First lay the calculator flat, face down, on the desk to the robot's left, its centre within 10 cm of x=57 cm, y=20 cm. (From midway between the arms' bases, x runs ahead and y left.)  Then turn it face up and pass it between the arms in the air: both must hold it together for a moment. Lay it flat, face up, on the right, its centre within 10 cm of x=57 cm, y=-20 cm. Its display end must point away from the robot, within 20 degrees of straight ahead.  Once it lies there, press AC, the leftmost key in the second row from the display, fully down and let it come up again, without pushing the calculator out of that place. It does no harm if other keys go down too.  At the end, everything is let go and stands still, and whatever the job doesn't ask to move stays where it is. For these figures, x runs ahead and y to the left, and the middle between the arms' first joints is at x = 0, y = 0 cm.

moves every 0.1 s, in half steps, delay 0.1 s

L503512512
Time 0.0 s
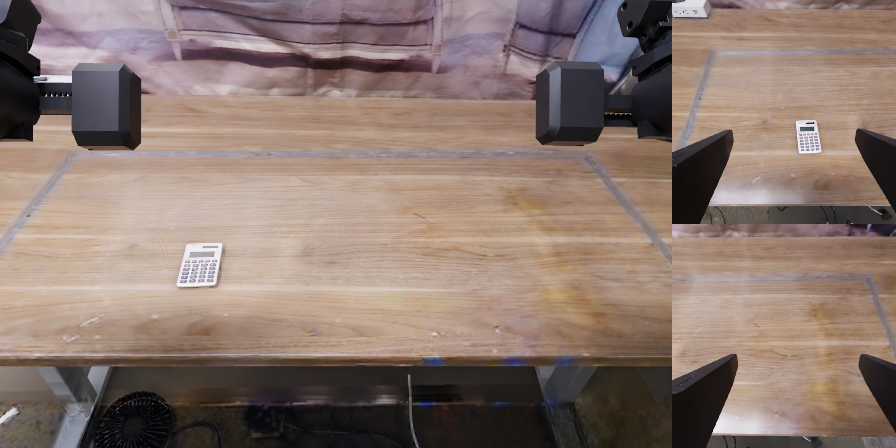C540 R559552352495566575600503504087 L436554348499566575600500502087

L507526524
L514556545
L519582561500498500500
L527608565
L533618562500496500500
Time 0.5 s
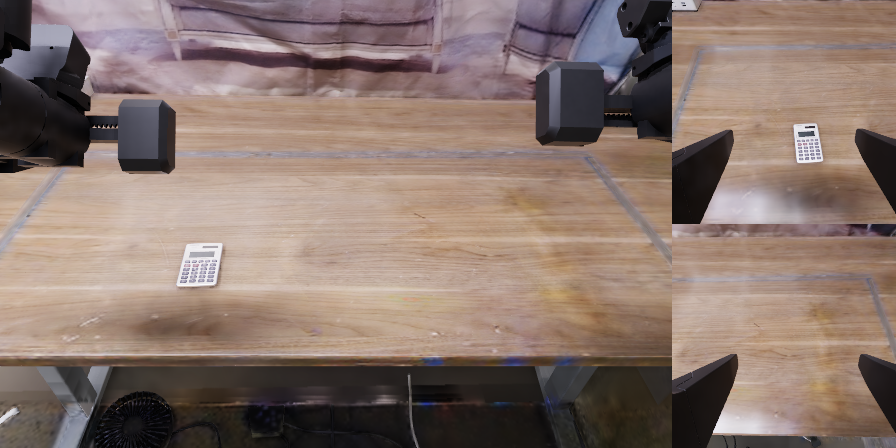C540 R559552352495566575600503504086 L439567357499566575600500502087

L538626546
L538628534502496500500
L535624516
L534616506502496500500
L522582497
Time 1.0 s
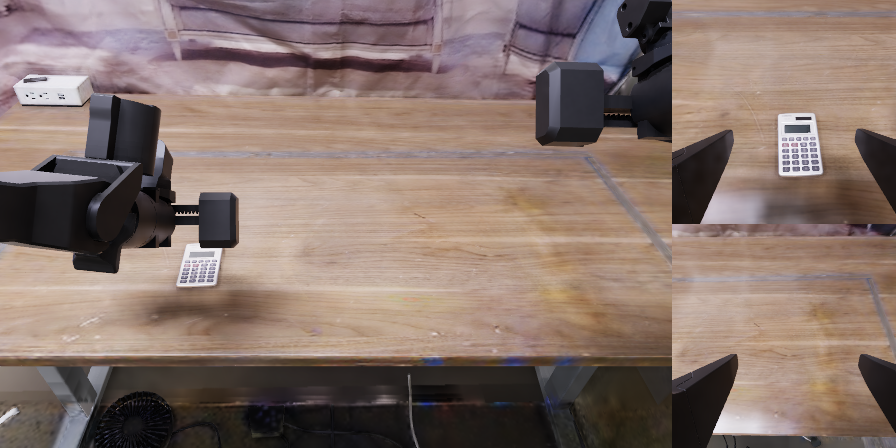C540 R559553352495566575600503504086 L447599365496566575600501505087

L514554493
L506518498
L502508498
hold
hold
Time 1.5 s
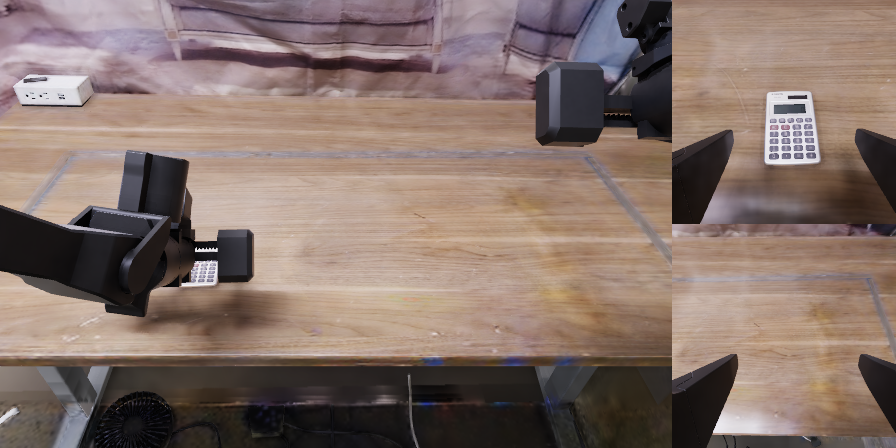C540 R559553352495566575600503504086 L450608364495566575600501505087

L502506506
L499518510
L499536518500500500491
L499548524502498502491
L501548520
L501540514
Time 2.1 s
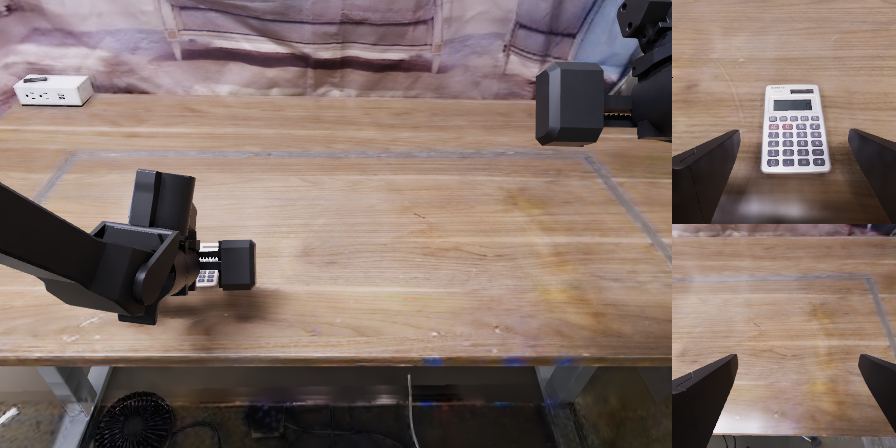C540 R559553352495566575600503504086 L450616367494565575600502506078

L502524508
L502514504
L500504502
hold
hold
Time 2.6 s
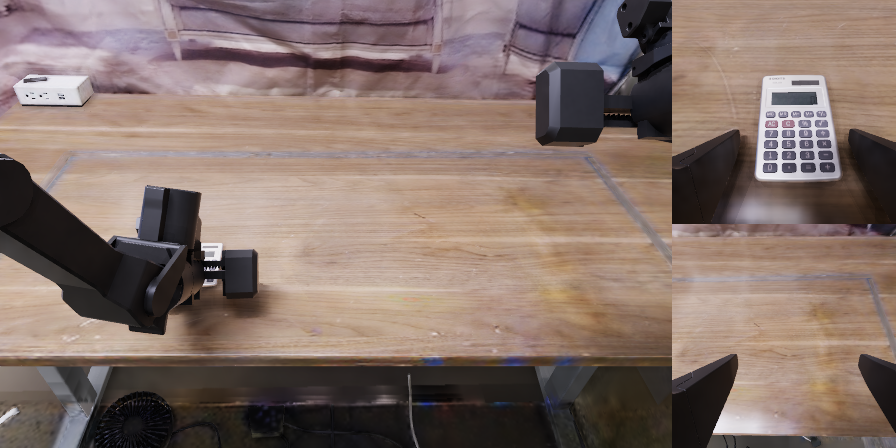C540 R559553352495566575600503504086 L449621369494565576600502507077

hold
hold
L502500500500500500468
L502500500500502500468
L500498502500500500482
L502498502500500500493
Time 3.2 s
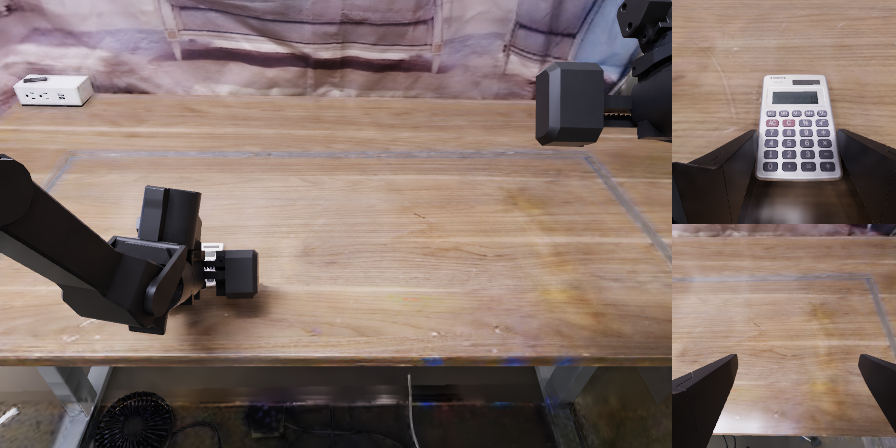C540 R559553352495566575600503504086 L449621369494565576600502506052

L500498502500500500493
L500500500500500500493
R493502514504502506500 L500494498
R484504529505502512500 L502484498
R465514558511504529500 L506462500502498492490
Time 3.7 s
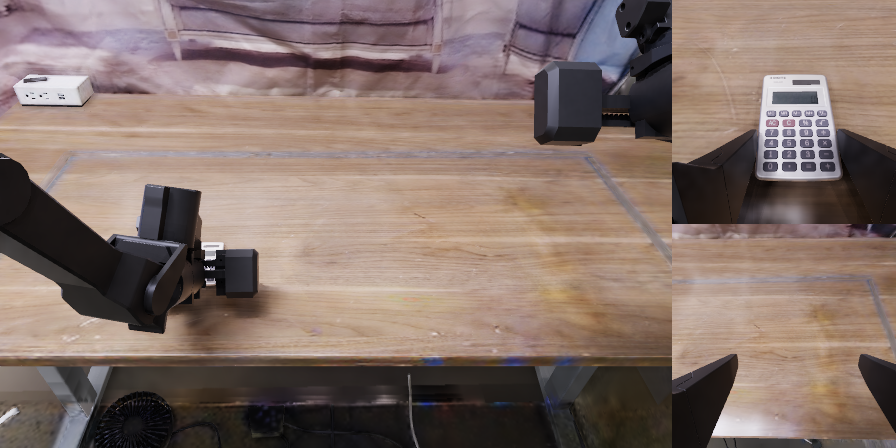C540 R558553354495565576600504503086 L450620369494565575600502506052

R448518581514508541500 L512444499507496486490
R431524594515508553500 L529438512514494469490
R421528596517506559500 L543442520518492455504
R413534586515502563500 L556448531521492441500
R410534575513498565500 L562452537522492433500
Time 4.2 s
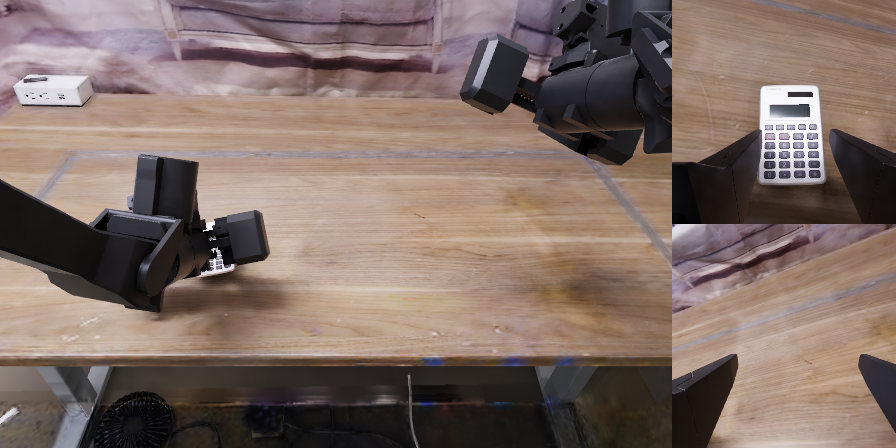C540 R545558373479551583592538499086 L455609371502560580598482511045

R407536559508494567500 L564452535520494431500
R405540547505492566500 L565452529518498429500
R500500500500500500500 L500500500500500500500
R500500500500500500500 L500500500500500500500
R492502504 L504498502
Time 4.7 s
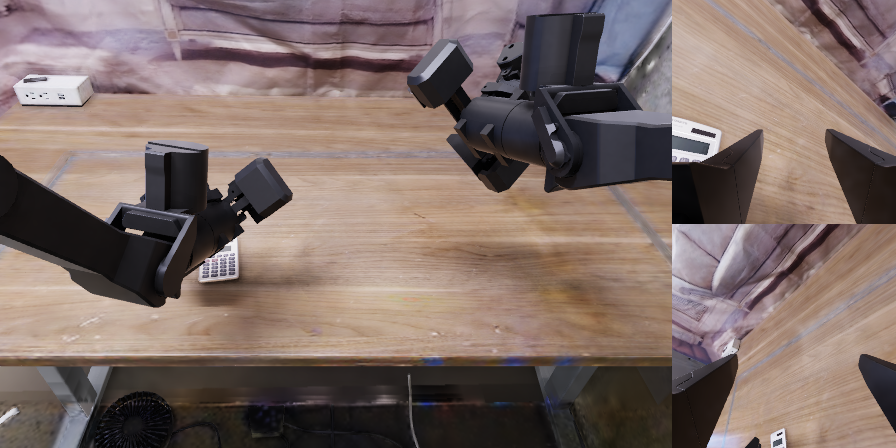C540 R528565385461535585569572502086 L466600378519544588581442511044

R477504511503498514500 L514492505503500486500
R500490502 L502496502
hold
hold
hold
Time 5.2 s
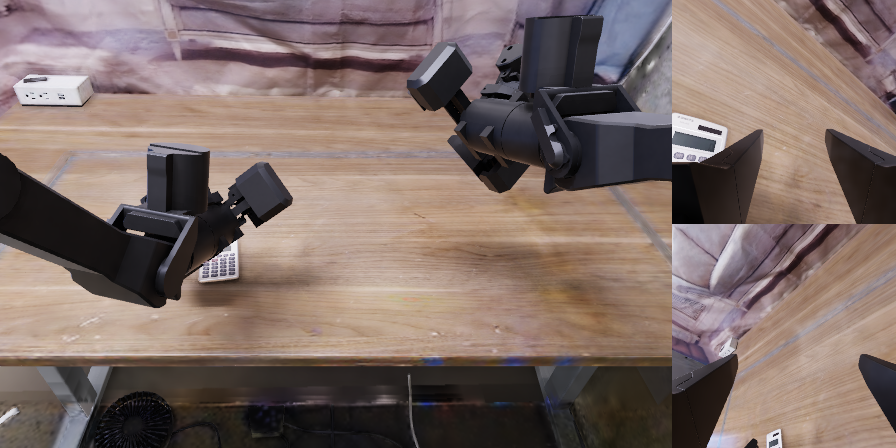C540 R526565386459532585566575504086 L468599378521542588579439511044

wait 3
L496504498498498506500
L492512496495498512500
L484524493491496528515
L479532489486496541515
L471540482481498551517
L467542476479500555512
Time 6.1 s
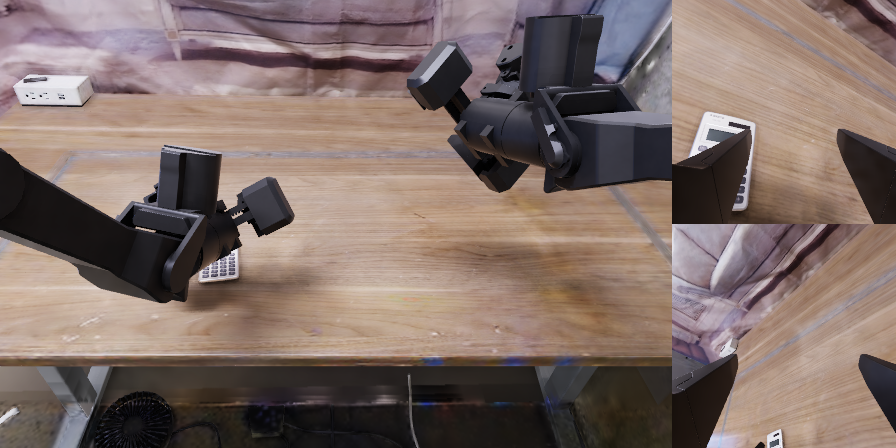C540 R526565386459532585566575504086 L464605376509553585590458516064

L467534476479500553518
L471528476479502549511
L479516483486502533506
L487510487491502522500
L494504494495502510500
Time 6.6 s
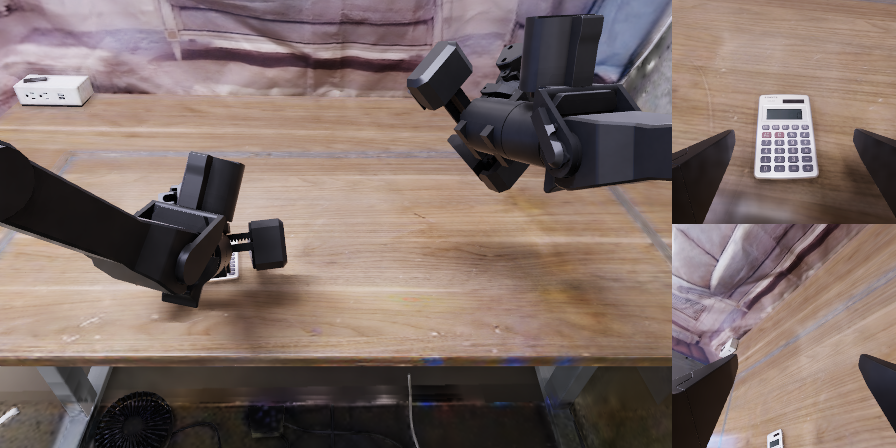C540 R526565386459532585566575504086 L457612371489565576599498516084

hold
hold
hold
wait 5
L500510502
L498520504
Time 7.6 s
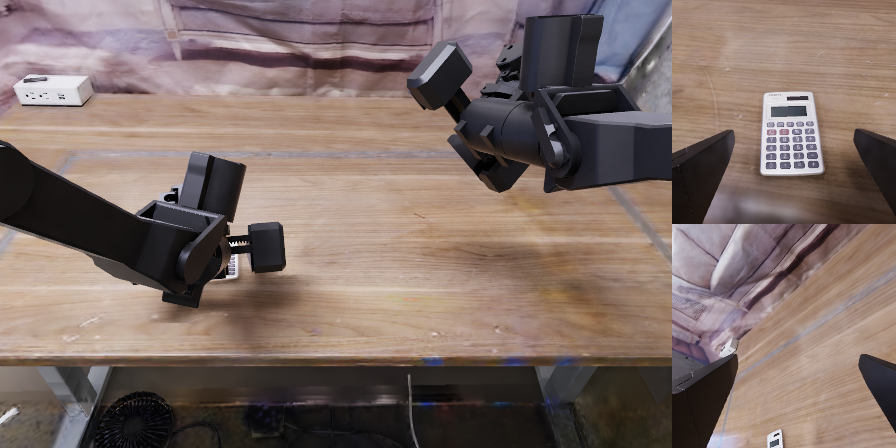C540 R526565386459532585566575504086 L457612370487565575599501516085

L496532506500498502491
L496542508498498502491
L498536508
L500526506
L500516504
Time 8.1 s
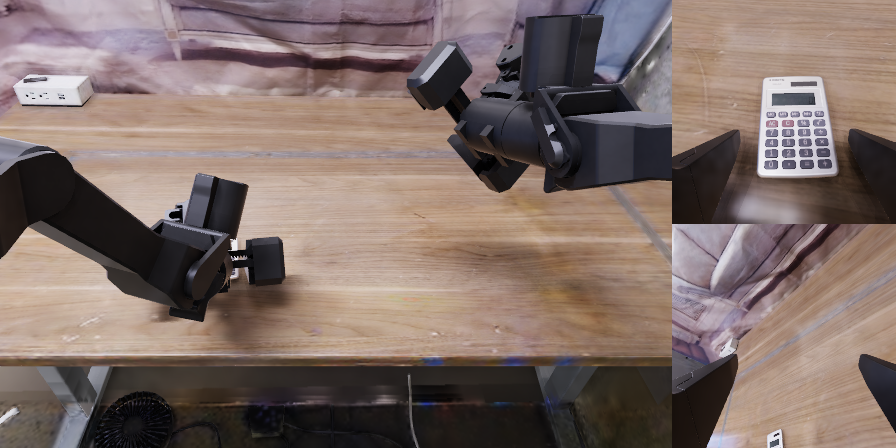C540 R526565386459532585566575504086 L456619371486566574599502517077

L500510502
hold
hold
hold
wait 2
L500500500500500500469
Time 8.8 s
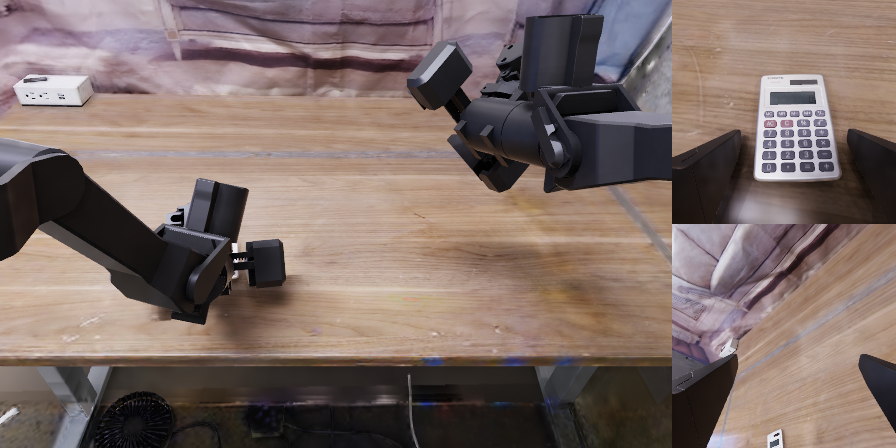C540 R526565386459532585566575504086 L456621372486565575599501517075

L500498500500500500469
L500498498500500500483
L500498502500500500493
L498500500500500500493
L498498500500500500493
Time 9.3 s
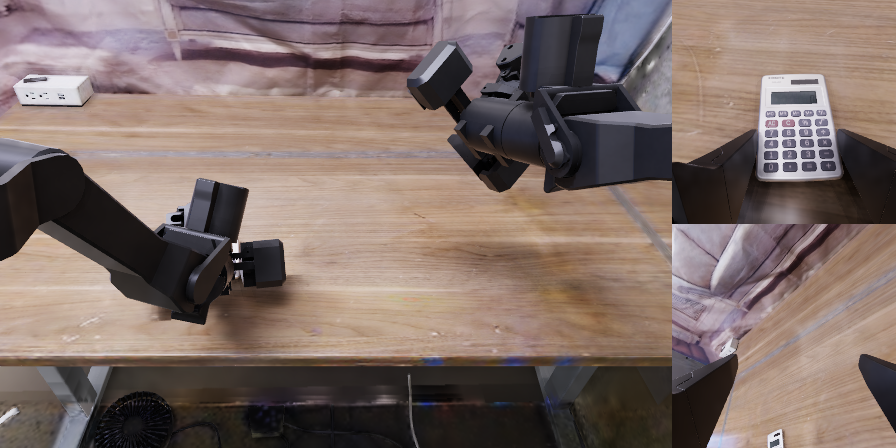C540 R526565386459532585566575504086 L456621372486565574599501517052

L500492498
L502484498
L508464498504498494490
L514444499509496486490
L528440509514494469490
L537444520519492453504
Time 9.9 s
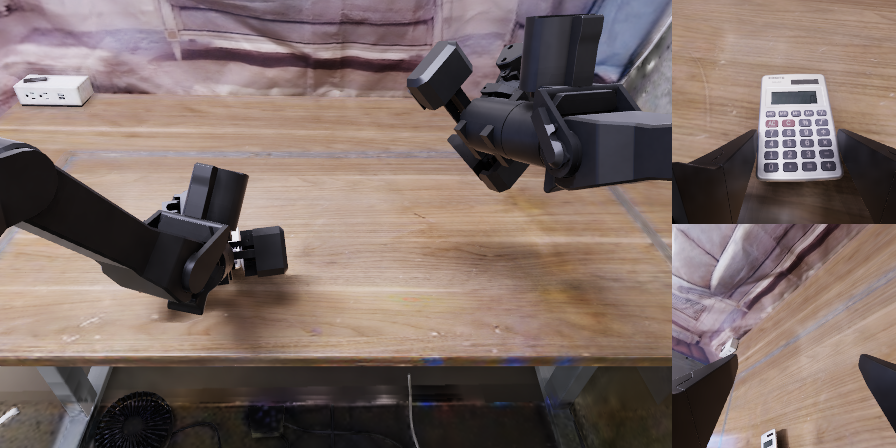C540 R526565386459532585566575504086 L458614371489564576598496519052

L549450529523492439500
L554454533526494433500
R488508503500498508500 L554456531524496429490
R476510507501496516500 L557454527520500429490
R452524507498494534500 L555448521518504429490
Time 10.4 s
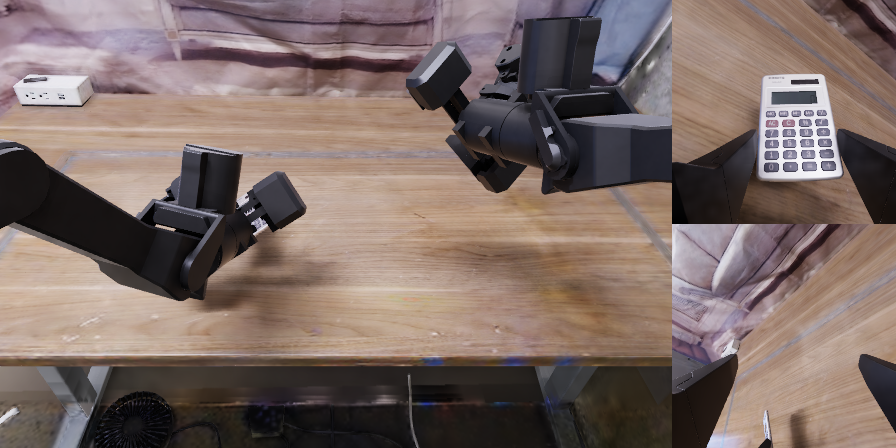C540 R526565386459531586565576504086 L469604378510550586583448520052

R431532508495490548500 L553444519516506429504
R416542498491484560500 L552442511512510429500
R412546489489480563500 L552438505512514429500
R423544478487478557500 L548440497509518434490
R427538470487478551500 L542444494507520440490
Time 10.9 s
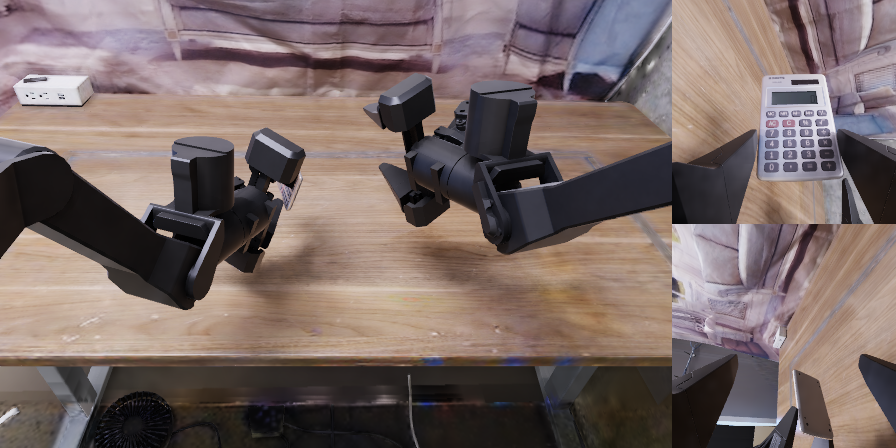C540 R507574386440512579523597502086 L483589382539521589531405509052

R451526473490484536500 L528458493502516458490
R469518480491488524500 L518472493501512472504
R486508491495494512500 L508486496501504488500
R494502498 L502492500
L500498502502500500490
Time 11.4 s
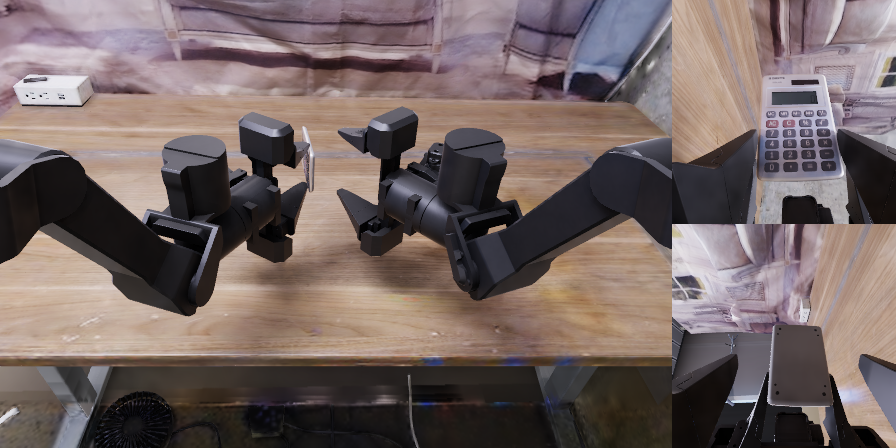C540 R498579381431502572499600496086 L488582381551507586504400506052

hold
hold
L500494500500500500504
L502496500
hold
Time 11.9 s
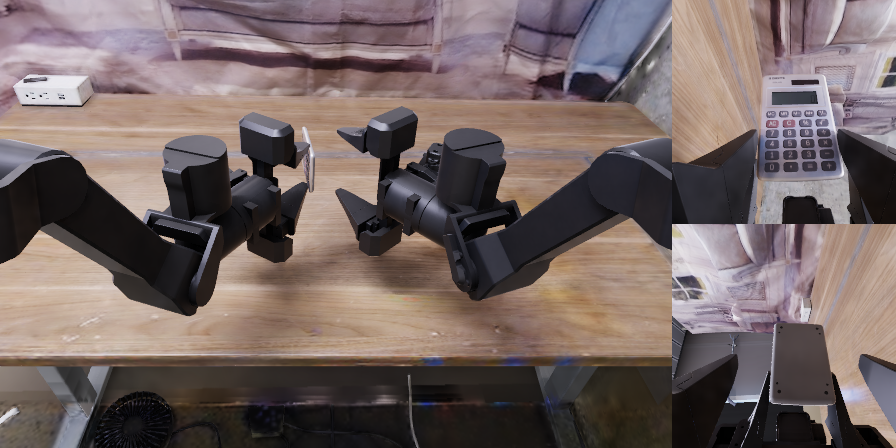C540 R498579381431502572499600496086 L488582381551507586504400506052

L500498500502500500490
hold
hold
L502502500498500500504
hold
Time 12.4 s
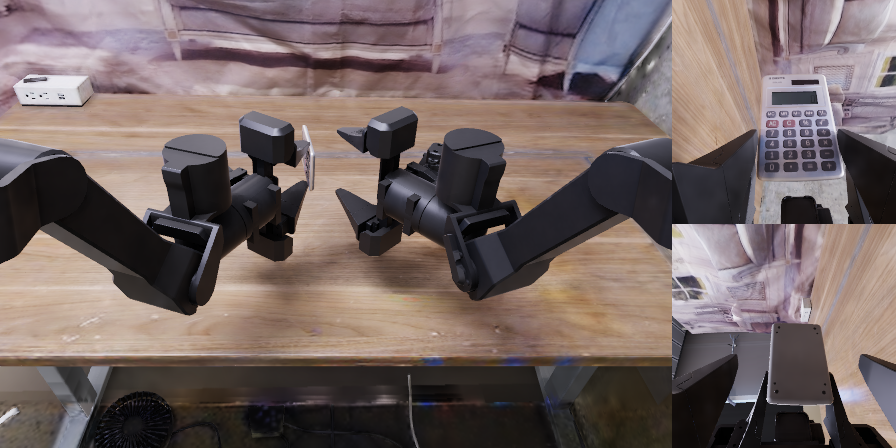C540 R498579381431502572499600496086 L488582381551507586505400505052

hold
L500498500502500500490
hold
hold
L500502498498500500504
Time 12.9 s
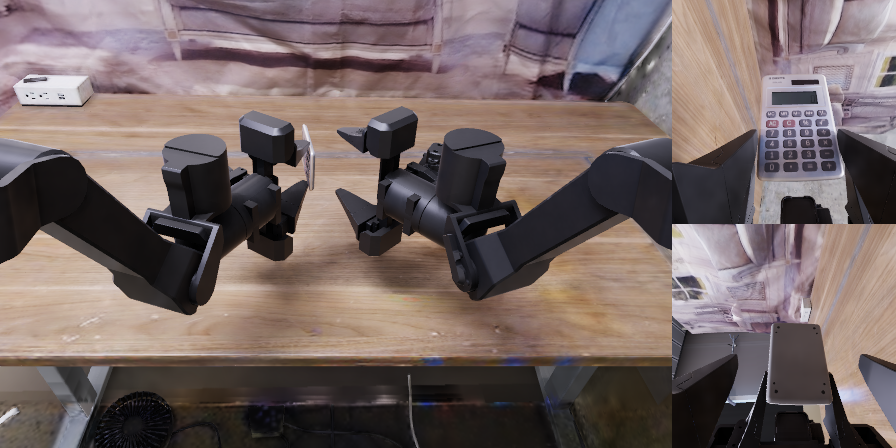C540 R498579381431502572499600496086 L488582381551507586504400505052

hold
hold
L502500500500500500490
hold
R496502504
